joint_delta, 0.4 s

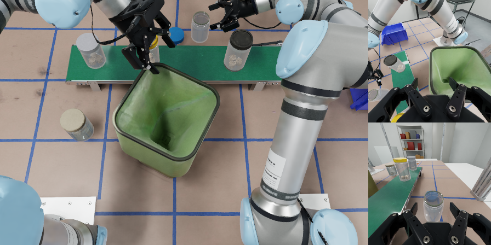R joints 80 -43 74 -102 -29 -112, 753 -134 107, 0 89 -46, 100 -1 0, 87. L joints -98 -93 -94 -96 54 112, 421 19 318, -28 -55 -79, -89 45 1, 88. Camera 0 -5 926, 38 -3 -93, -2 -100 3

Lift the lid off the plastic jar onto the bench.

R485481485555495473501 L507503536457501508500
